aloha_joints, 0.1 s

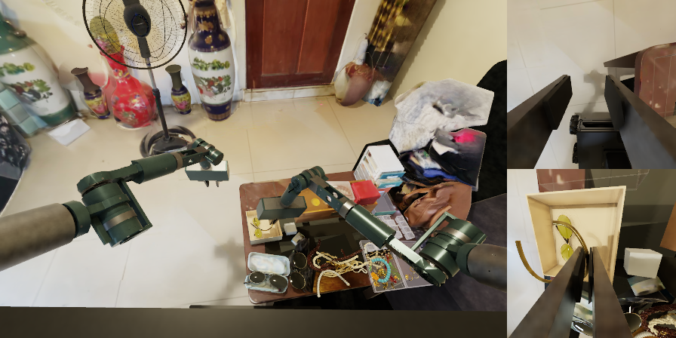R joints -59 91 47 -54 28 69 23, 516 -62 76, 7 20 -98, 17 -97 -19, 4. L joints -137 -110 144 -9 -25 50 -37, 677 178 87, 18 0 -98, 0 -100 0, 35. Torso joints 15. Base. Camera 108 0 913, 62 1 -79, 1 -100 0
[-2.397, -1.917, 2.512, -0.163, -0.443, 0.871, -0.648, 0.44, -1.024, 1.597, 0.821, -0.938, 0.487, 1.211, 0.409, 0.06, 0.015, 0.000, 0.000, 0.000]

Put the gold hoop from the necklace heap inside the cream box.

[-2.397, -1.917, 2.512, -0.163, -0.443, 0.871, -0.648, 0.43, -1.023, 1.601, 0.823, -0.924, 0.487, 1.201, 0.404, 0.00, 0.015, 0.000, 0.000, 0.000]
